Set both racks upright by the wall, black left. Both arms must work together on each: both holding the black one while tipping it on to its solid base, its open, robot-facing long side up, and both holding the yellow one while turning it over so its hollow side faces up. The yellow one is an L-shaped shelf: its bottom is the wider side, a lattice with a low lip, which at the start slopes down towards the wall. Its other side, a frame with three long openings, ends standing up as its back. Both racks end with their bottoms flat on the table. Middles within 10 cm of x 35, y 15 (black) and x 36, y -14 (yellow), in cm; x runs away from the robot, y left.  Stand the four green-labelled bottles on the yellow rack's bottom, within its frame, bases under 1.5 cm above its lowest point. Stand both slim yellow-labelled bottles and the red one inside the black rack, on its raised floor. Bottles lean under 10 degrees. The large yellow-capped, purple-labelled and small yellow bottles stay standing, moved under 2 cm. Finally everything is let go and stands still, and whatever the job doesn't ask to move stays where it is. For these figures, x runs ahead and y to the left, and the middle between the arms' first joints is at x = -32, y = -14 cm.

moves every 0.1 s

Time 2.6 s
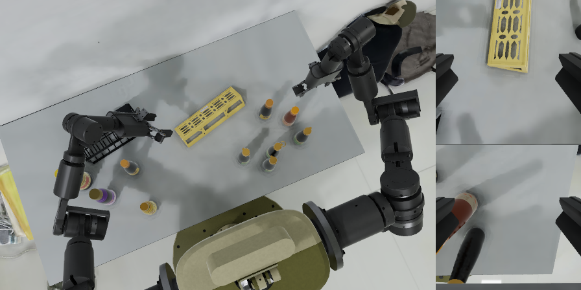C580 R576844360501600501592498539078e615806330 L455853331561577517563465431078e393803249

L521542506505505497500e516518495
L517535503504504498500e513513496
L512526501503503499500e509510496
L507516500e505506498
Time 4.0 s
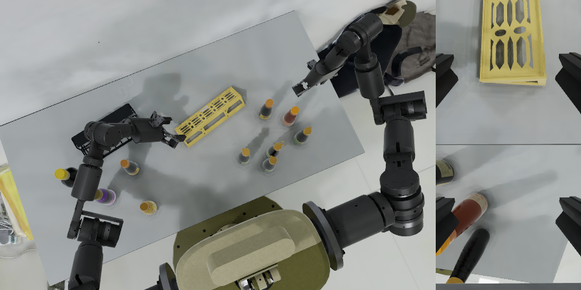C580 R572844361490599497586511550078e619805330 L465871331564575519558469425078e400811246

R495501503498494506500 L506506499
R493500504498494507500 L505506500
R490500505497491510500 L505508503
R489499505497490511500 L506509504
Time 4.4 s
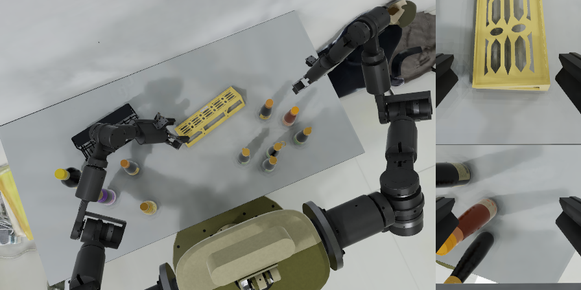C580 R568844364478597492577523560078e622804330 L467874332564574519558469425078e402812246

R489499505497490510500 L506509503
R489500506497491510500 L506506502
R489500506497491511500e505495502 L505504502
R489499505496490511500e503494503 L504504501e497498501
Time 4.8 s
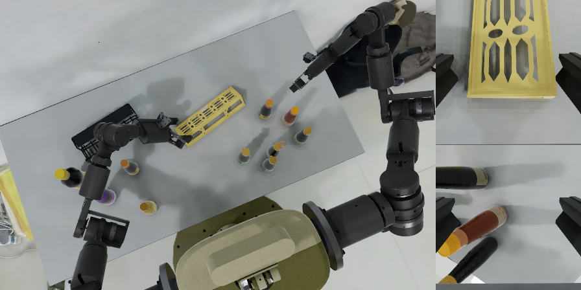C580 R564844365465592482562537569078e624803330 L470877333564574519558469424078e404812246

R490499505496490511500 L503504501e495498500
R494499503498495506500 L500502501
R494499503499496505500 L501502501
R491499504498492508500 L502502500
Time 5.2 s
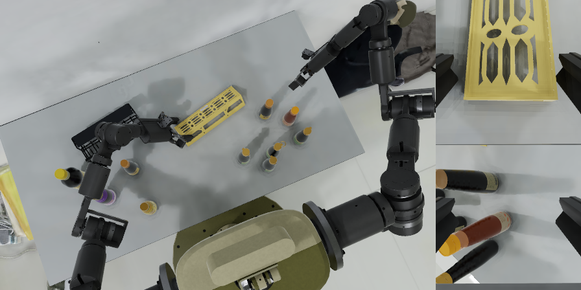C580 R561844367457587475549545574078e623801332 L470877333564574519558469424078e403811247

R493500504498494507500
R497500502499499503500 L501501500500500500474
L500501500500500500474
L500501498500500500479
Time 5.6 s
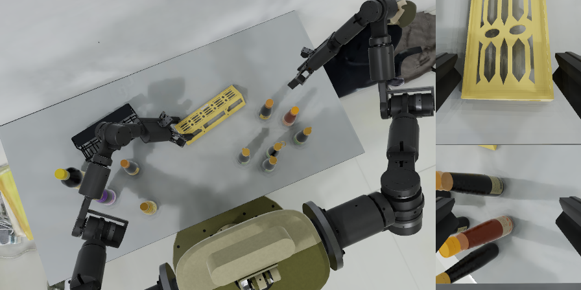C580 R560844368454585473545548575078e622800333 L471877334564574520558470424074e403811247

L500500499500500500479
L500501499500500500479
R500494500 L500494500
R500489500 L500488500
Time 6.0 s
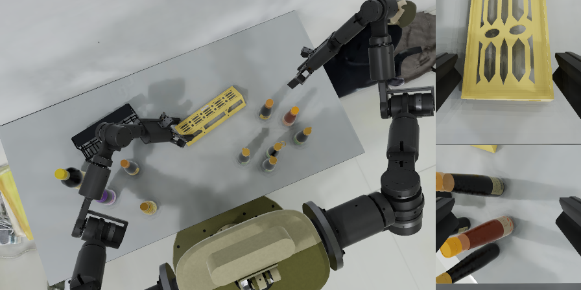C580 R560843368454585473545548575078e622799333 L471876333564574519558470424074e403811247

R500488500 L500486500
R500488500 L500486500e491494502
R500488500 L500486500e491493502
R500488500 L499487500
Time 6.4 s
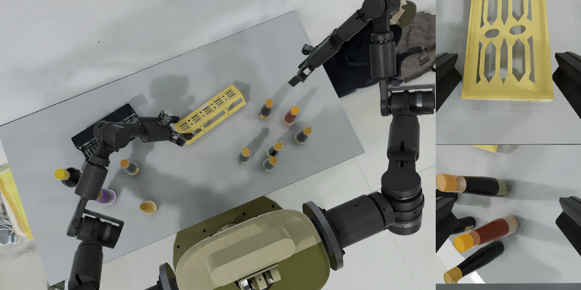C580 R560838368454585473545548575078e621797334 L470871333564575520558470424074e400810247

R500494500 L500493501
L500498500
hold
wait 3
L498496500e497497501
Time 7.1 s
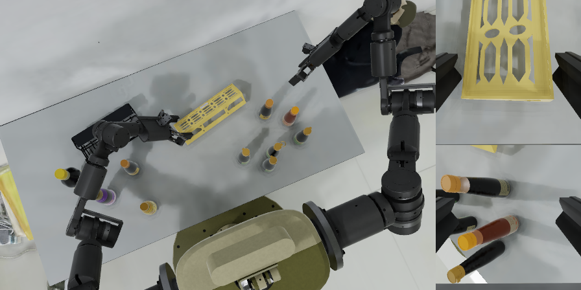C580 R560836368454585473545548575078e621797335 L470869333564575520558470424074e399808248

L492483499498500499490e490490504
L484466498497501498490e481480507
L478450495497501497490e472470508
L475438490496502496490e467463506
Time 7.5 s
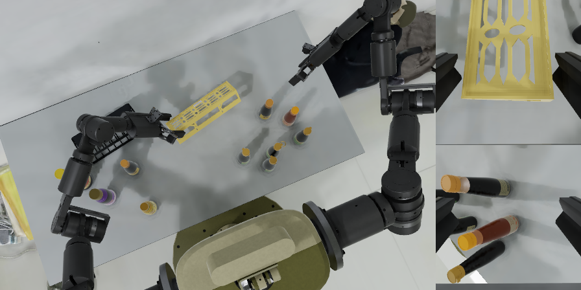C580 R560836368454585473545548575078e621797335 L463853331567573515556464425074e391799250

L474429485495503496490e466457506
L475424480495503497490e466453503
L476425475496504497490e468453498
L479430472497504497490e471456495
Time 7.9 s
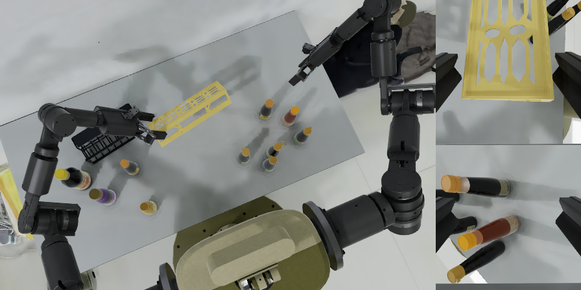C580 R560836368454585473545548575078e621797335 L452819320572570506549455425074e376780250

L483440472497504498490e477462493
L487455477498503499490e484470494
L493473485e490482496
L497490494e497493498
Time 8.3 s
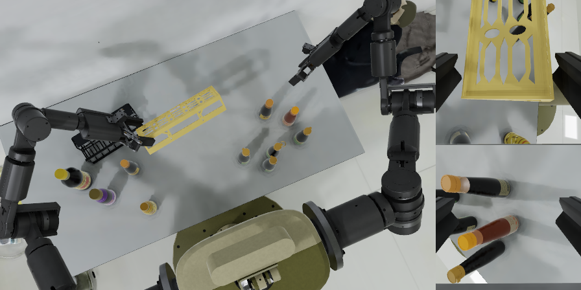C580 R560836368454585473545548575078e621797335 L449806314572569503547454425074e371770248

L499498499
hold
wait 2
R482497493498497506500e491504500
R439486477494490522500e472516495
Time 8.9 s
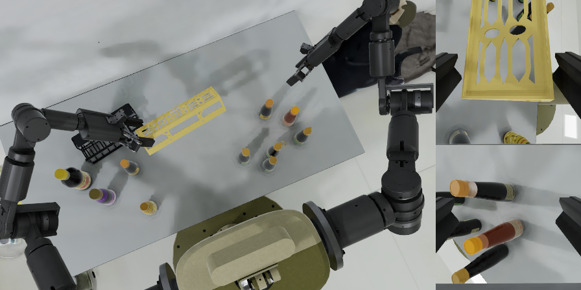C580 R548833364444576467532556576078e614800333 L449806314572569503547454425074e370770248

R396467458490485541500e451528488
R381445448487487553500e438535478
R395430454485492556500e437533471
R424431468486497548500e445524471
